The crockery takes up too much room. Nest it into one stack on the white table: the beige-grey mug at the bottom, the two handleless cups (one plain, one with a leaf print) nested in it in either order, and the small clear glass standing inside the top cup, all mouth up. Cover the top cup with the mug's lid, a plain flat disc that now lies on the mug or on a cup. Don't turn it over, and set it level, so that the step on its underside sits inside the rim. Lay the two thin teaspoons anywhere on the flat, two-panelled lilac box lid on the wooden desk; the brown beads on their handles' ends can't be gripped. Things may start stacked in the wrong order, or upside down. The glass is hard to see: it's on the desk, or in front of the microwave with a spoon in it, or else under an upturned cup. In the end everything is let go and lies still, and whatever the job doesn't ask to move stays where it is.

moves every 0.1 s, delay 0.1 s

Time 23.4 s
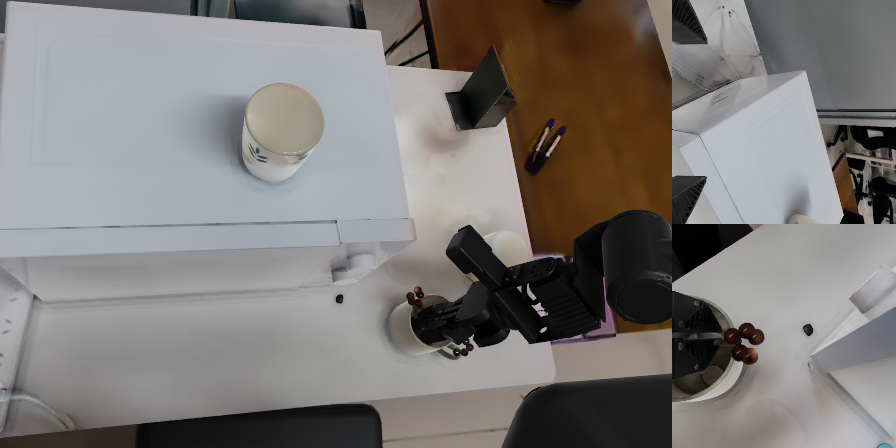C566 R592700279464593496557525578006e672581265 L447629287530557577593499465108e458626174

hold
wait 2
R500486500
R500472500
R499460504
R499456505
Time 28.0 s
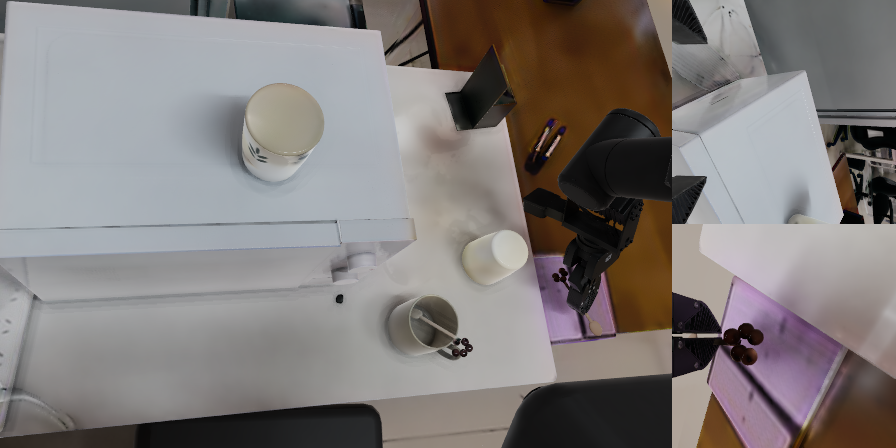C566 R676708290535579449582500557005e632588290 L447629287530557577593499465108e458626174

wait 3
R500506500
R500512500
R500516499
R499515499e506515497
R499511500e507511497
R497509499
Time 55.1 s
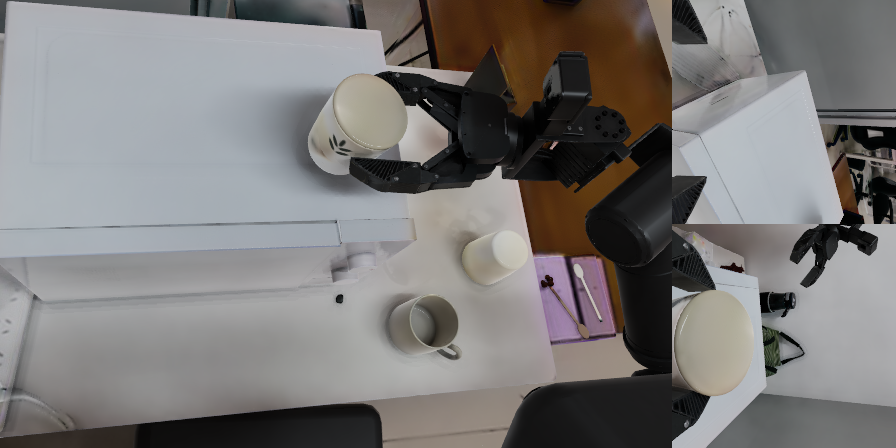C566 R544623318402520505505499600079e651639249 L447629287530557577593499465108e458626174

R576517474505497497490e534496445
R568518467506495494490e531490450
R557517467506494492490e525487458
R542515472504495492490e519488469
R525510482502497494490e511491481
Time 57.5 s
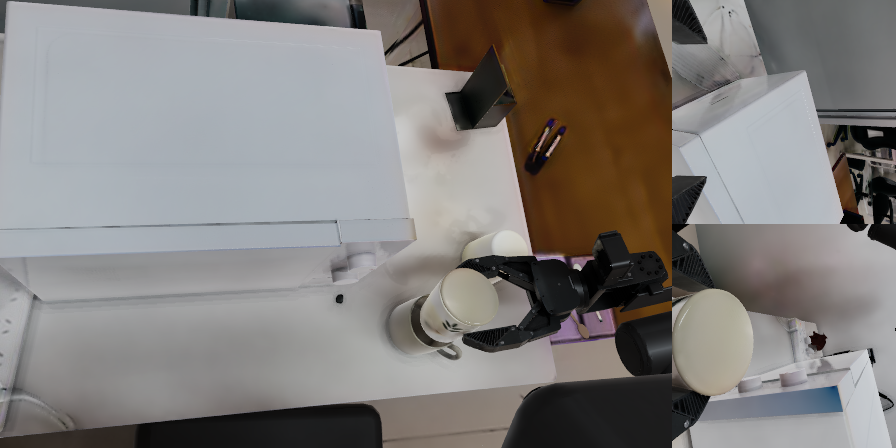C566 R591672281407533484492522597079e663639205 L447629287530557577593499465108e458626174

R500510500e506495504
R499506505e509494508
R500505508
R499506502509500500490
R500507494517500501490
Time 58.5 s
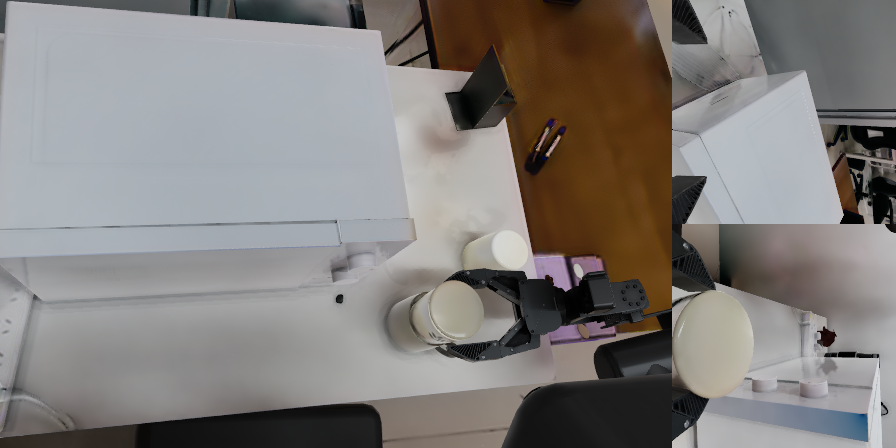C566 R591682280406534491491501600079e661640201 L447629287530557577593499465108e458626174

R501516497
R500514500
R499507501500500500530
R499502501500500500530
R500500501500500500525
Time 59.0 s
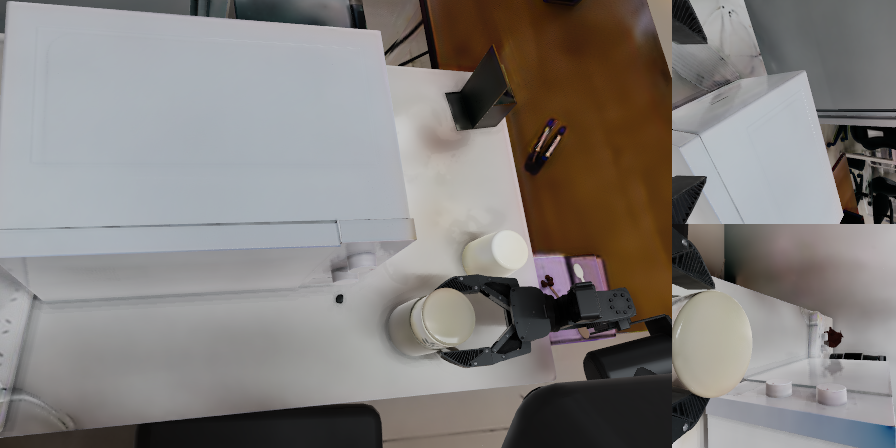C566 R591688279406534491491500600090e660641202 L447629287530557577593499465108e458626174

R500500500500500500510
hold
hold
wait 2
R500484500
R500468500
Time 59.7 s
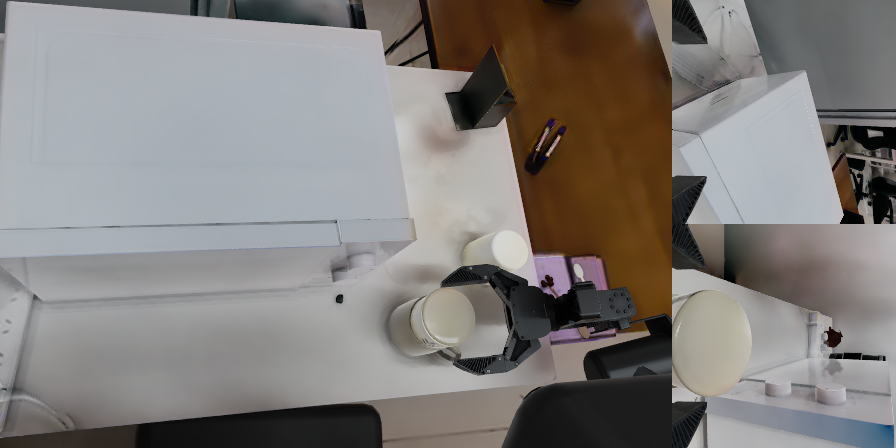C566 R591687279406534491491500600108e661640201 L447629287530557577593499465108e458626174

R502458495
R502457489
R504462478
R505466469
R503483478
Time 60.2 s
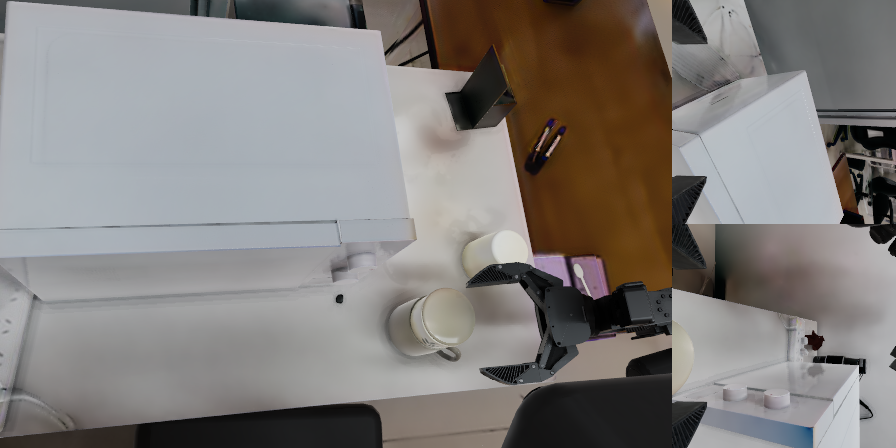C566 R591667273406534492491500600108e666633195 L447629287530557577593499465108e458626174

R502496492
hold
hold
hold
R499500500e500500501
R493500499502496499500e501503506
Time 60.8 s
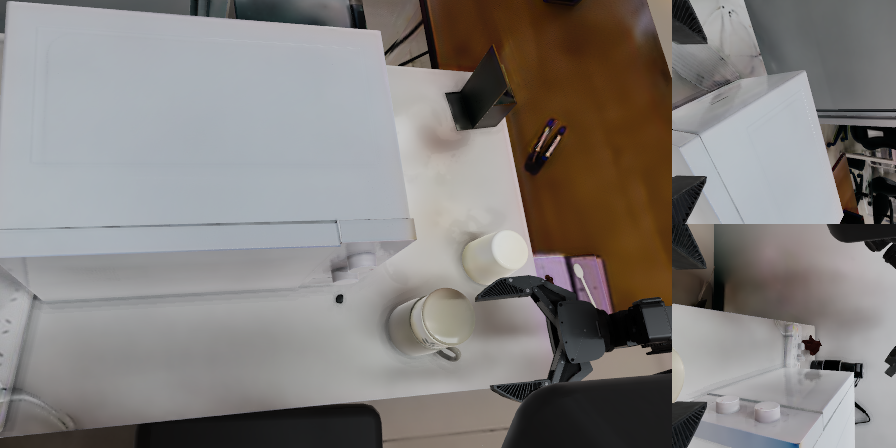C566 R591664270406534491491500600108e668629190 L447629287530557577593499465108e458626174

R484500497504492497500e502506514
R477500496506488496500e503508523
R473500495508484494500e504509530
R472501494510481492500e504508537
R474501494512480490500e505506541
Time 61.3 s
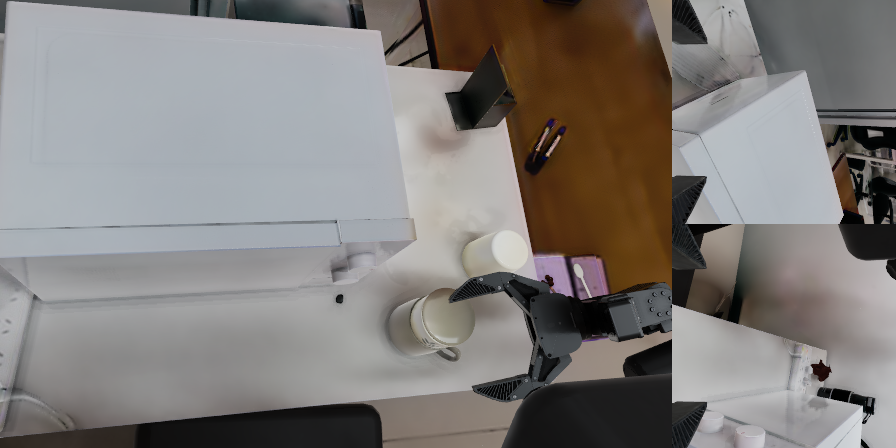C566 R582665267413543478472493596108e669632200 L447629287530557577593499465108e458626174

R478504493513479488500e506502544
R483506494515478486500e506498547
R490508497516478484500e506494548
R498509500517480482500e506489547
R506510505518482481500e507484544
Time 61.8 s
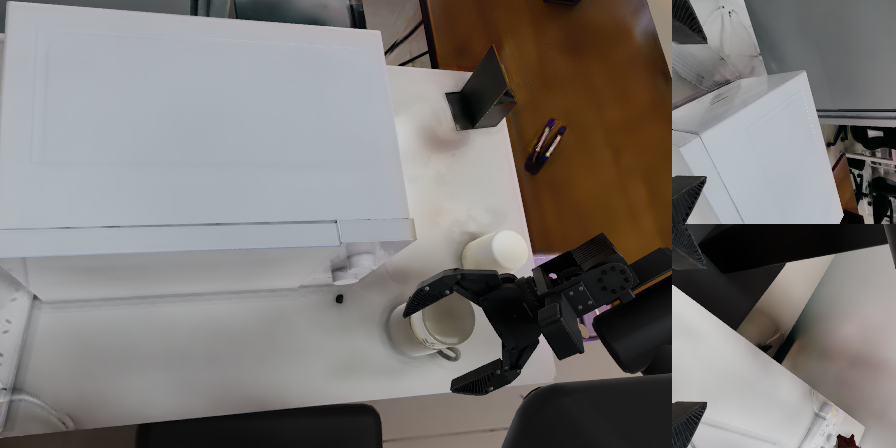C566 R575670265439570464437484576108e672631221 L447629287530557577593499465108e458626174

R513509508518483481500e507480541
R518507512518485481500e507477537
R522505516517487482500e507475532
R525503518516489483500e506475527
R526500519515492484500e506475522
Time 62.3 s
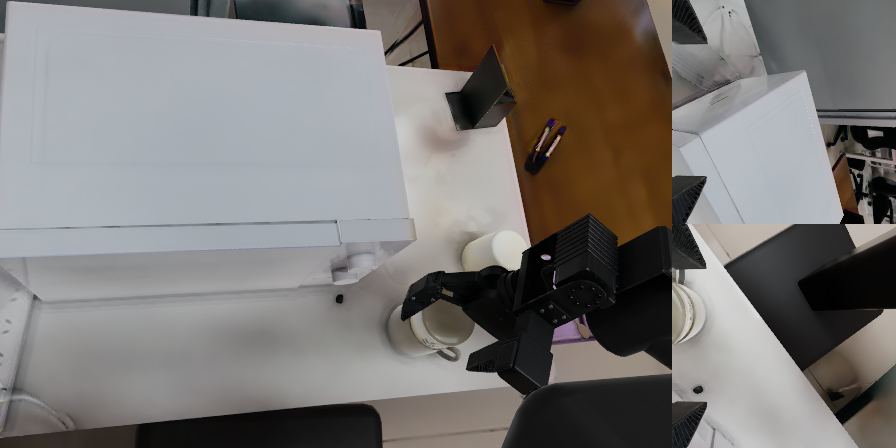C566 R583675270475594478415489552108e675621239 L447629287530557577593499465108e458626174

R524498518514494486500e506477517
R522496517512495488500e505480513
R519496513509496490500e504483510
R514496510507498493500e503487506
R509497506504499496500e502492503
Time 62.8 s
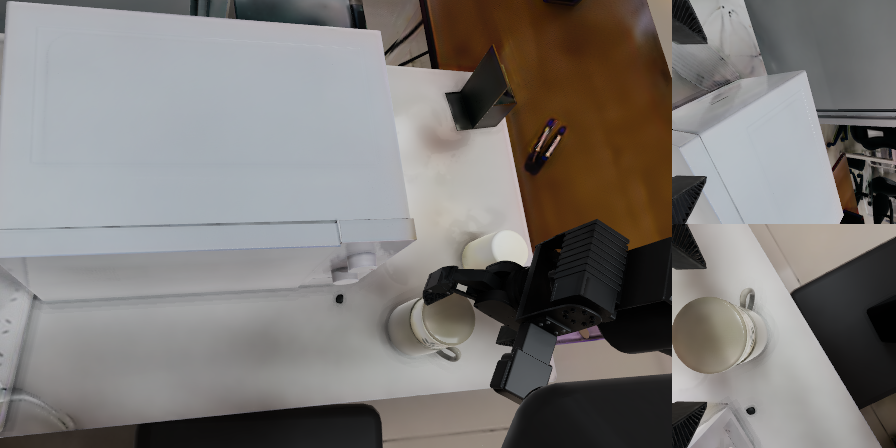C566 R594674278497600498410498543108e677612246 L447629287530557577593499465108e458626174

R504499502e501497502
hold
hold
hold
hold
R501505500500500500482
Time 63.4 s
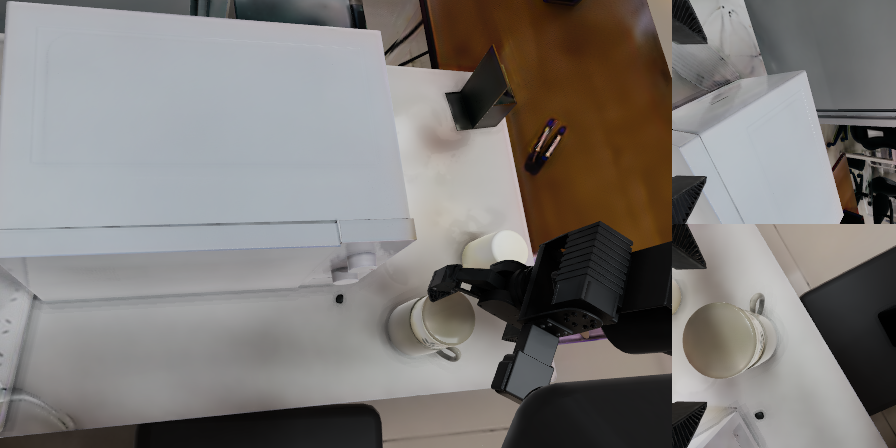C566 R596673279499600500409500542108e678610246 L447629287530557577593499465108e458626174

R501510501500500500482
R501514499500500500485
R500515498499500500493
R500516498e499499503
R499513499e500497504
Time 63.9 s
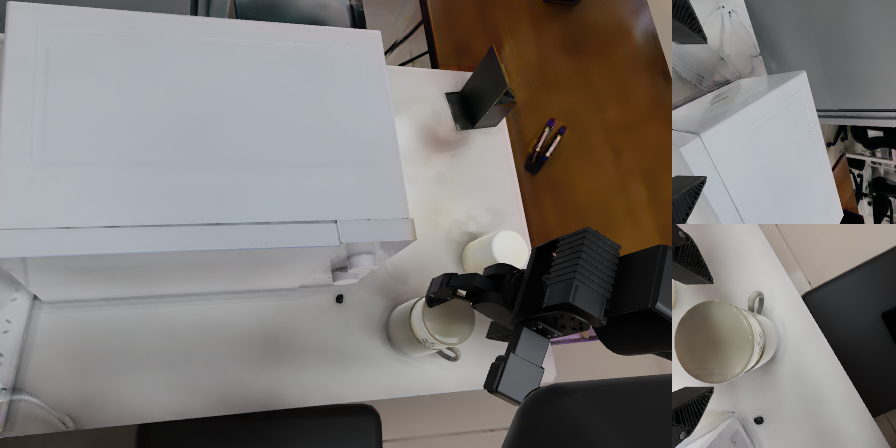C566 R596679280499600500409499542090e678611246 L447629287530557577593499465108e458626174

R501509500
R501508500
R501505500500500500495
R500503499500500500495
R500502500500500500492
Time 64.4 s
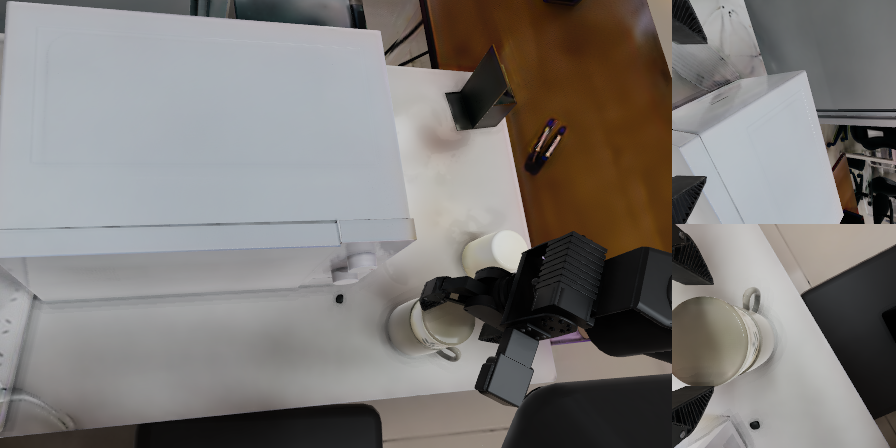C566 R596682280500600500409500542088e678610246 L447629287530557577593499465108e458626174

R500502499500500500495
R499501499500500500491e500496504
R499501499499500500493e500496504
R500500500500500500494
R500500500500500500494
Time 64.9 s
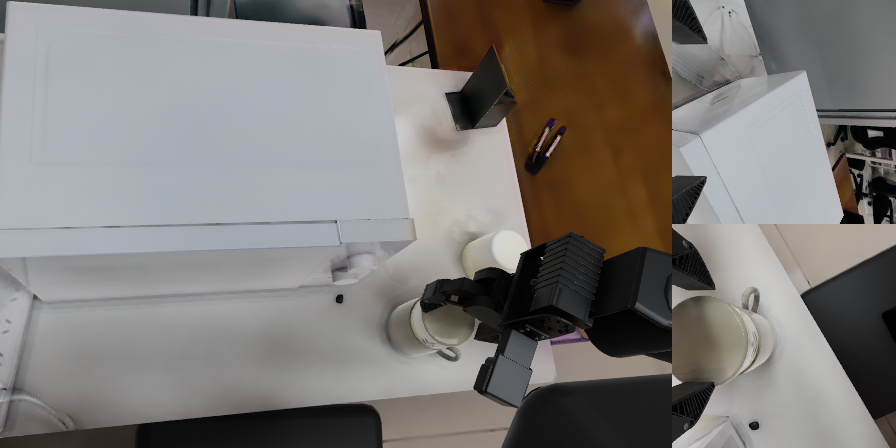C566 R596683280500600500409500542081e678609247 L447629287530557577593499465108e458626174

R500500500500500500494
R500481503500500500504
R501462505
R501454523
R502457537
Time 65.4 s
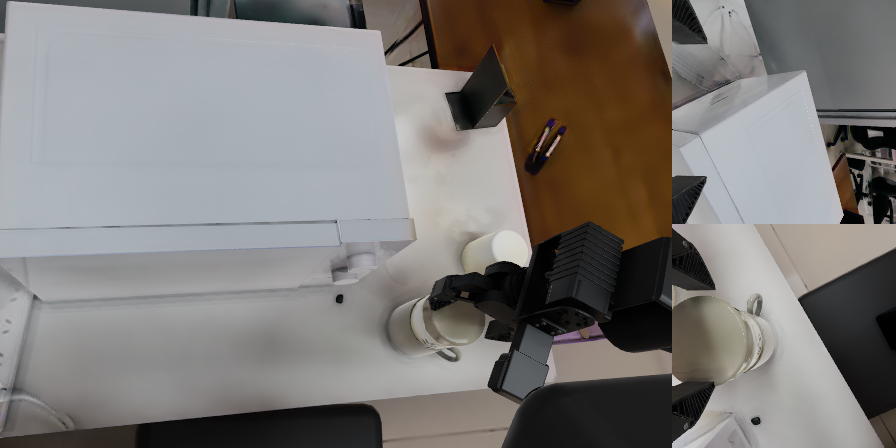C566 R596674280500600498409501542081e678606249 L447629287530557577593499465108e458626174

R503458544
R503458545e494477522
R501474529e496482515
R500489513
hold
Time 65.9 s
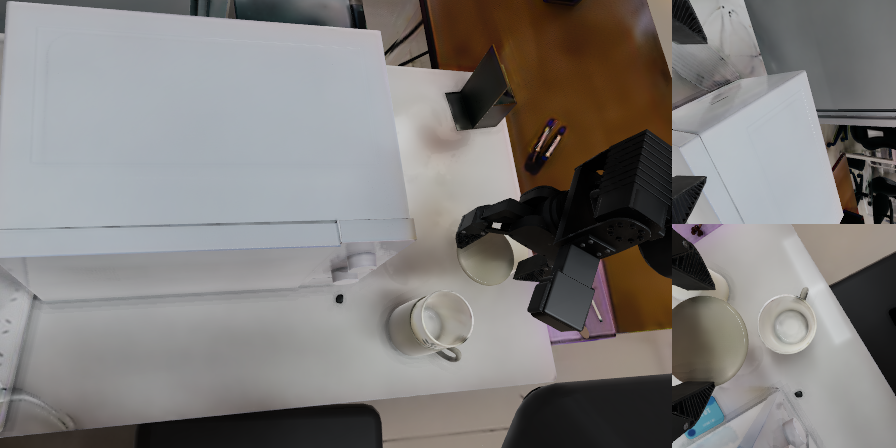C566 R598658296500600500409500542081e676599256 L447629287530557577593499465108e458626174

hold
hold
hold
R499505505500501500500e498503502
R497519516500503501500e494511504
R495539528500506503500e489523505
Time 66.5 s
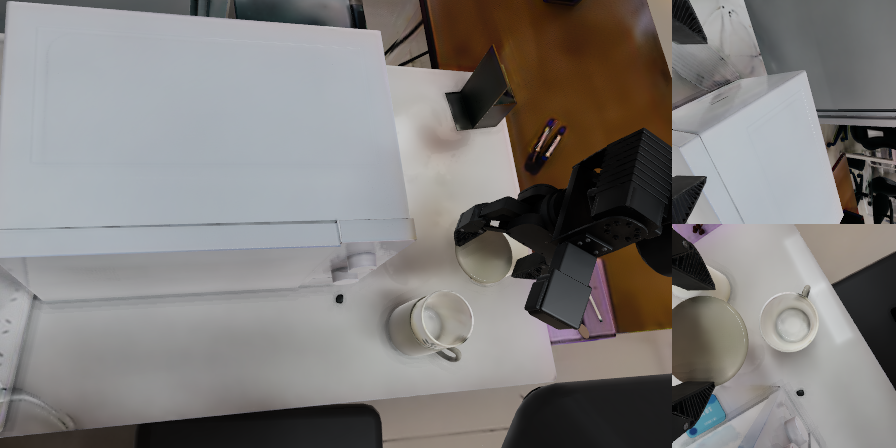C566 R597659298499600501410499543081e675601256 L447629287530557577593499465108e458626174

R496559532500508502500e485533504
R500574529499509501500e482538502
R503582519498508500500e481540498
R508582508497507498500e481538494
R507569498496505498500e484531493
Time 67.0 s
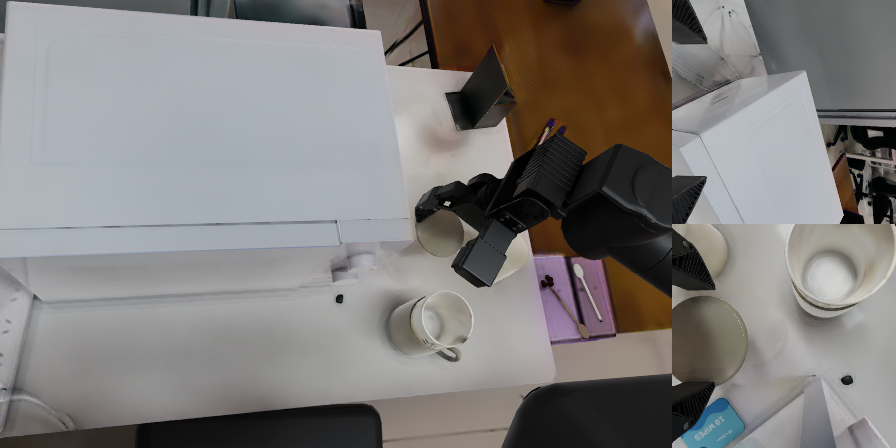C566 R597691313498600503416497555081e668616258 L447629287530557577593499465108e458626174

R505545495497503499500e489520495
R502519497e496509497
R501504499
hold
hold
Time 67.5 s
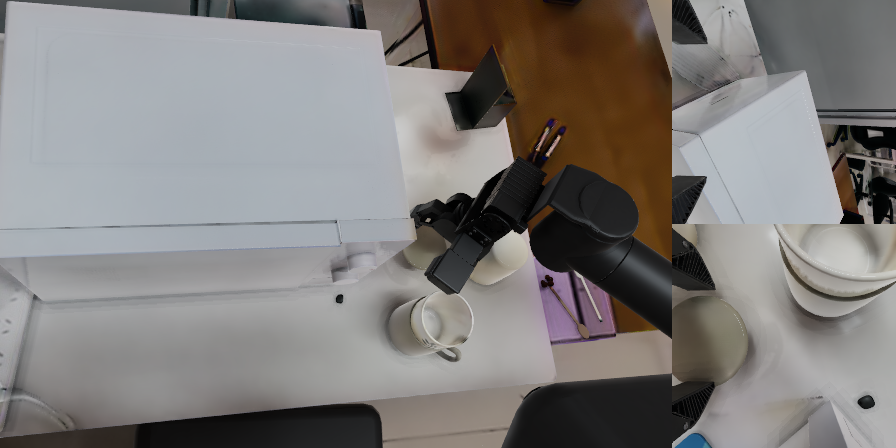C566 R599706312499600500418500558081e664624256 L447629287530557577593499465108e458626174

hold
R500504500
R500509500
R500513500
R500513498
R500512498
R500509498
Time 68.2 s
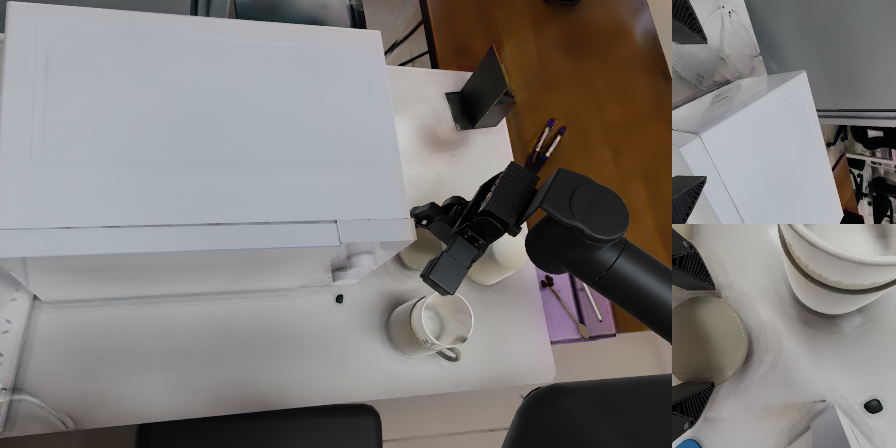C566 R599710313499600500418499558081e663625256 L447629287530557577593499465108e458626174

R500508499
R500508499
R500506499500500499519
R499503498500499499519
R499501498499500500516
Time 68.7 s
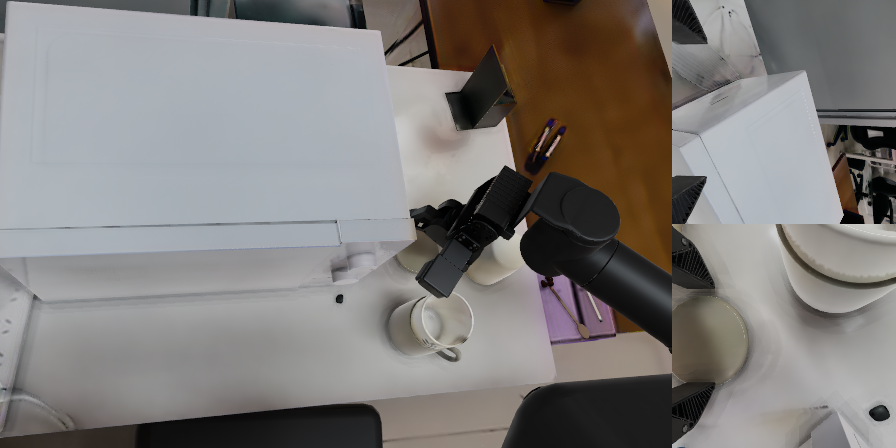C566 R599713313500600501418500558089e662626256 L447629287530557577593499465108e458626174

R500500499499500500507
hold
hold
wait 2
R500485500500500500508
R500470500500500500508
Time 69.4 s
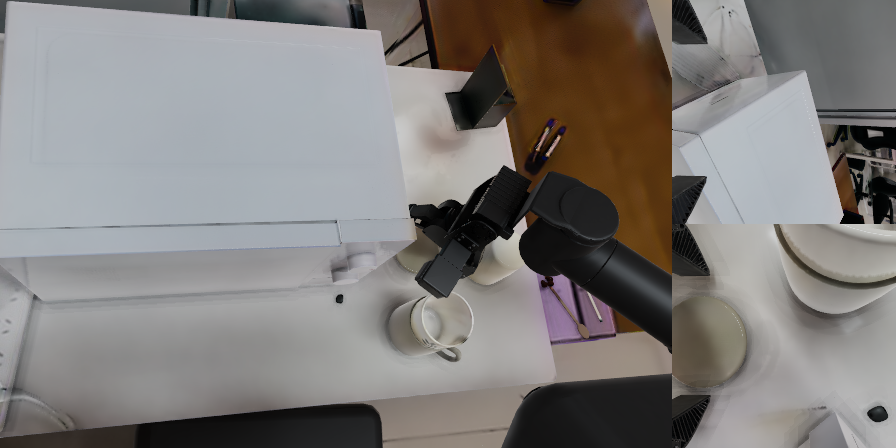C566 R599713312500600499418500557101e662626256 L447629287530557577593499465108e458626174

R500477503501500501506
R501492503
hold
hold
hold
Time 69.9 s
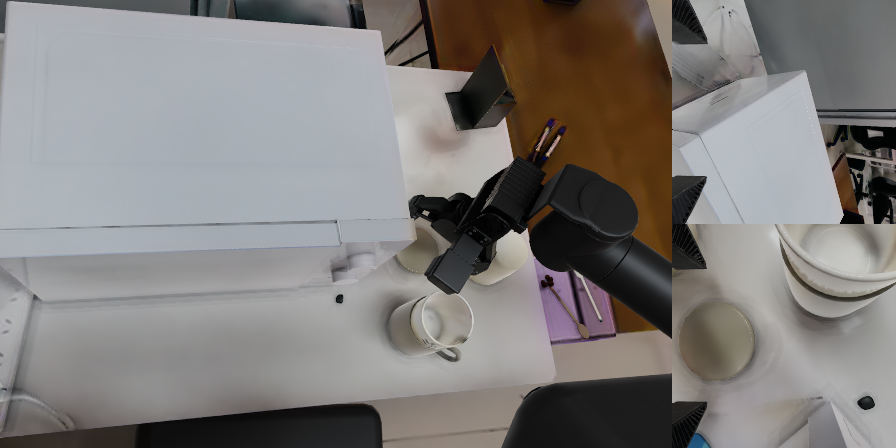C566 R599706312500600500418500557108e664624256 L447629287530557577593499465108e458626174

R500500499499501500500e500501499
R501501496496502502500e499503498
R501502491491504506500e499506495
R502502488487507509500e499508492
R501500487485509512500e498511490
R500496487484511516500e498512487
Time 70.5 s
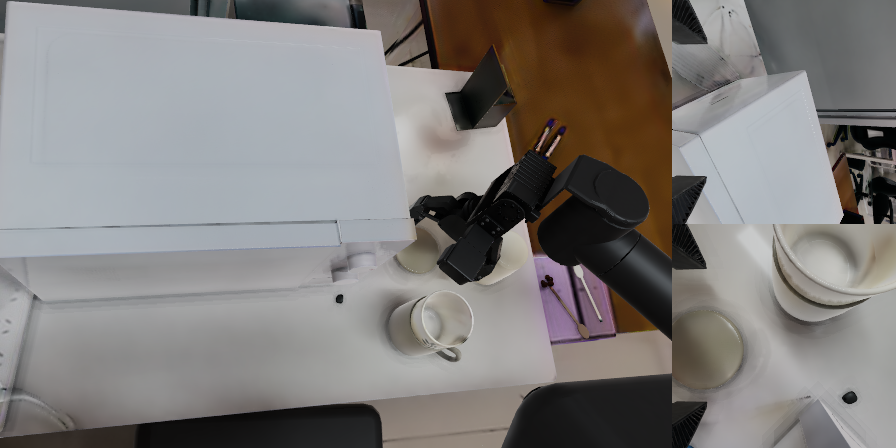C566 R599706308489598486422500563108e663626254 L447629287530557577593499465108e458626174

R500491488483513520500e499513485
R502486492484514523500e499514483
R506481497486515526500e499514481
R512476501489517528500e499514478
R520474506493519528500e500513476
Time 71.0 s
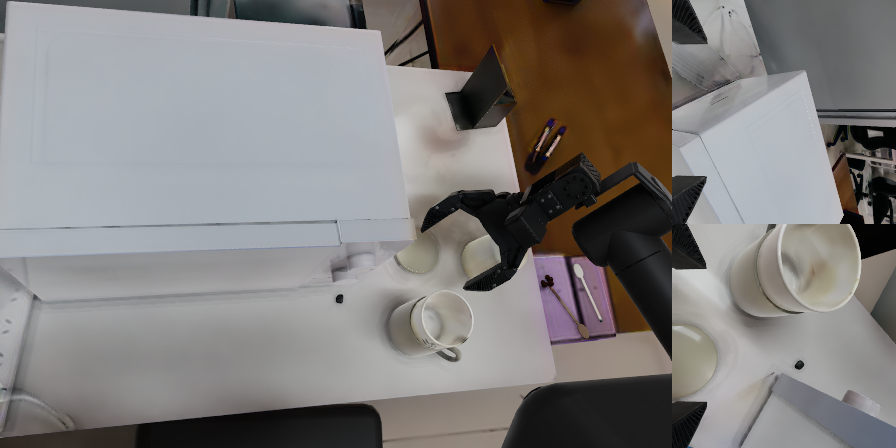C566 R599698304446578468440490579108e663632246 L447629287530557577593499465108e458626174

R528474509496521527500e500512476
R536476510498521525500e500510477
R542479509501521522500e500508479
R543483507502519518500e500507481
R539487503502516513500e500505484
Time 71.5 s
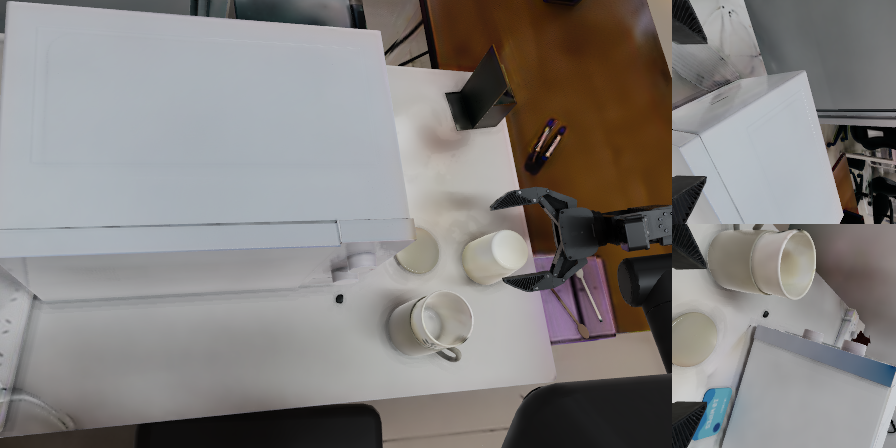C566 R615683309410543492479473594108e663637236 L447629287530557577593499465108e458626174

R531491502503513509500e500504487
R520496500502508506500e500502492
R508500499500503503500e500501497
hold
hold
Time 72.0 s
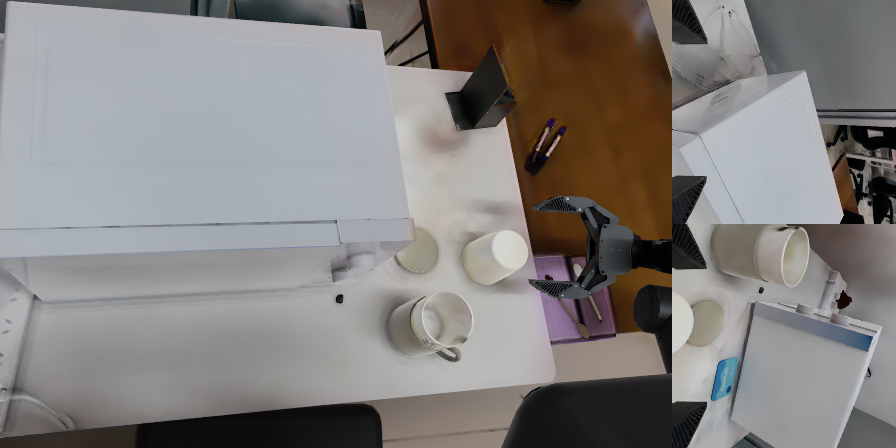C566 R626680310405532508497468595108e663638231 L447629287530557577593499465108e458626174

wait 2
R502506500497504502500e499501497
R511520499491512507500e497505493
R523540494484522512500e493509489
R532555488480528513500e490511487
R534557483480526510500e491510487
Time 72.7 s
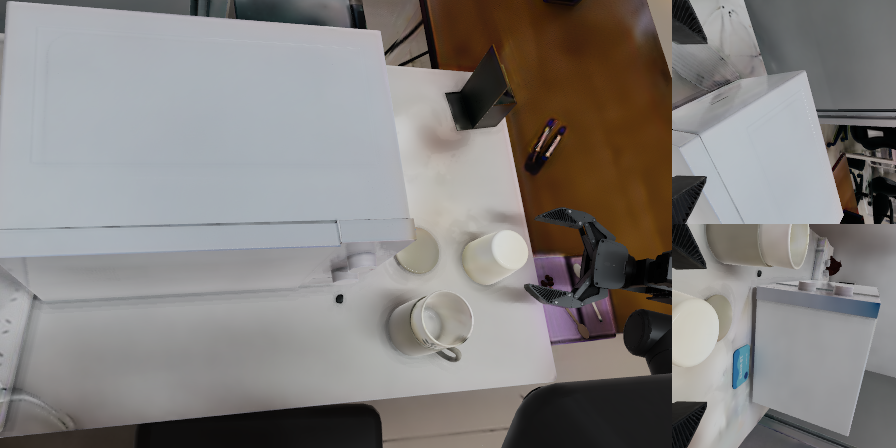C566 R633689310406522526522483596108e661640229 L447629287530557577593499465108e458626174

R525541484486518506500e493507491
R510518491494507502500e497503496
R502505497
hold
hold
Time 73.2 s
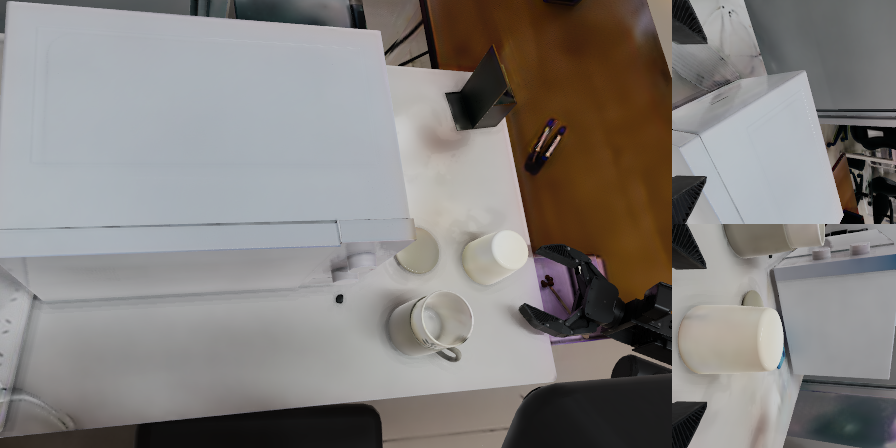C566 R641702306411521541542500591108e659643226 L447629287530557577593499465108e458626174

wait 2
R494500501
R489501503
R486501503
R491501501
R492502501
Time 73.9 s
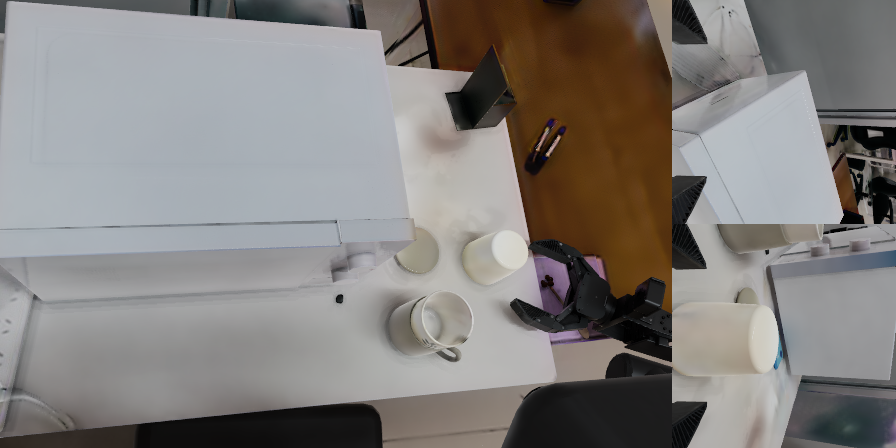C566 R636702308411520541542500591108e659643224 L447629287530557577593499465108e458626174

R491504504
R487503506
R486503506
R486503506
R486503506
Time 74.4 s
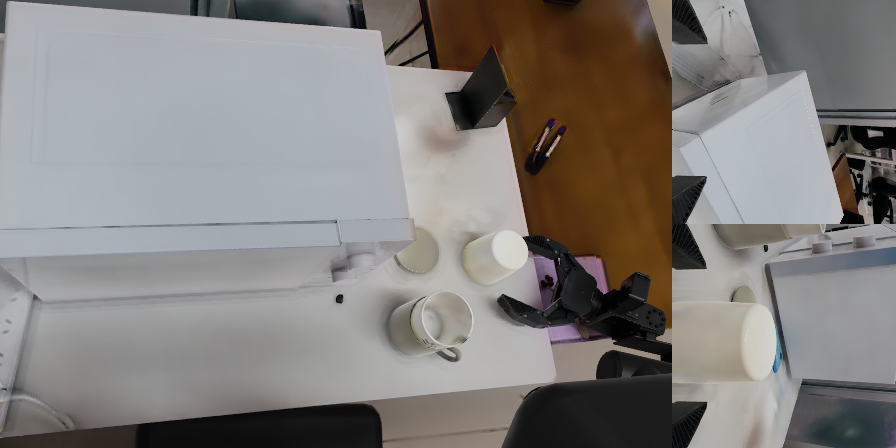C566 R631704310411521541542500591108e658644224 L447629287530557577593499465108e458626174

R489501505
R492501504
R496501502500500500460
R498500501500500500460
R500500501500500500463
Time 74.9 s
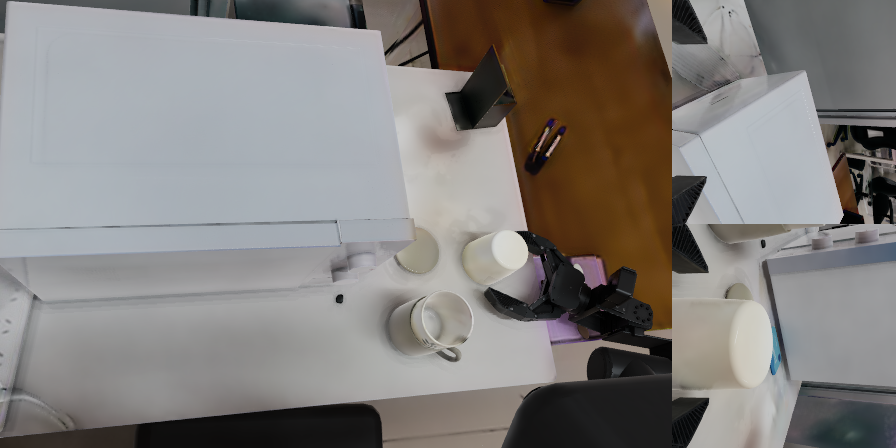C566 R627705312411520541542500591095e657644224 L447629287530557577593499465108e458626174

R500500500500500500480
R501501500500501500490
R501501500500501500489
R501501500499500500489
R500481500
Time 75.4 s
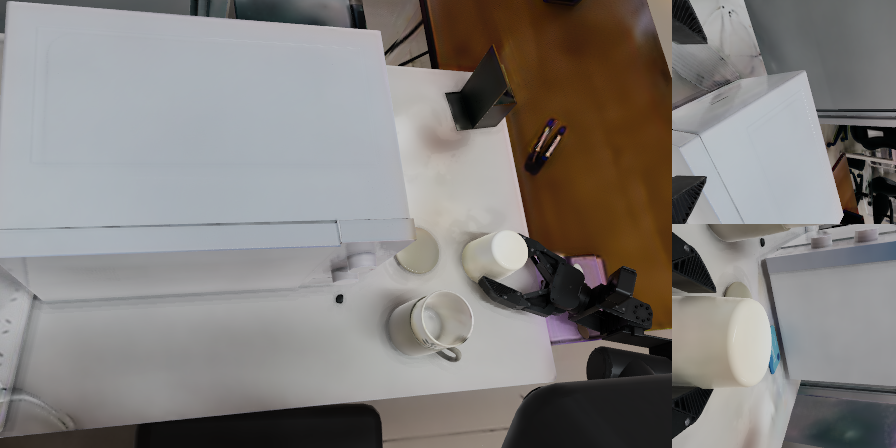C566 R627704312411520541542500591077e658643223 L447629287530557577593499465108e458626174

R500461499
R501444497
R500442496
R499464497
R499488497
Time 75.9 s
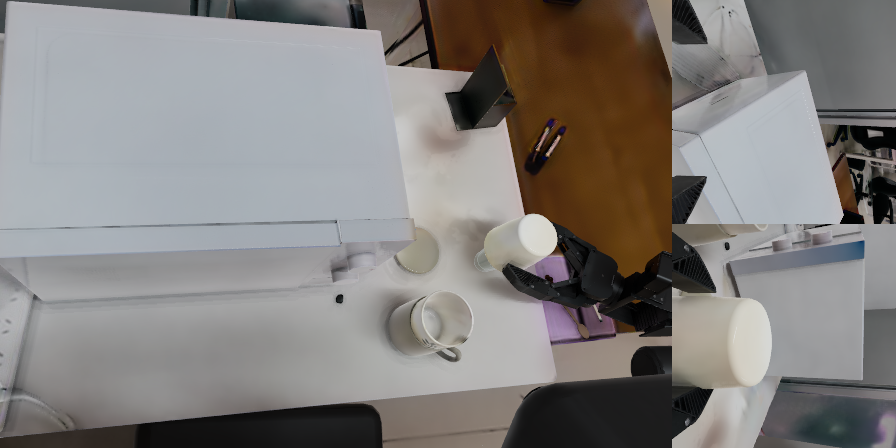C566 R627684312411521542543501590077e671633212 L447629287530557577593499465108e458626174

hold
R500498500
R500498501
R500498501
R500498501
R500498501
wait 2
